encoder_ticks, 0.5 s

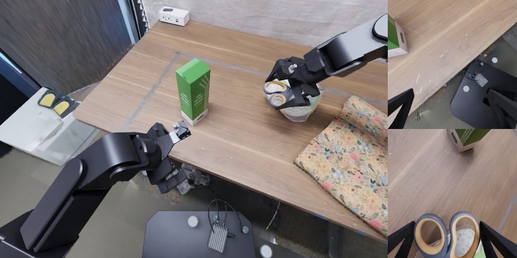R joints -67 51 79 -89 -32 58 22, 549 -202 134, 13 48 -87, 94 23 27, 85. L joints -1 -25 -26 126 33 -24 -76, 371 65 98, 29 -55 -79, -89 -45 -1, 99. Torso joints 20. Base. Camera 215 26 510, 50 0 -87, 0 -100 0
1284,2634,2942,1033,1686,2706,2300,85,2042,1766,1756,3486,2428,1779,1180,99,20,0,0,2048

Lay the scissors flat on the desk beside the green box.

1287,2541,2975,981,2039,2888,2033,44,2081,1807,1652,3459,2378,1824,1159,99,20,0,0,2048
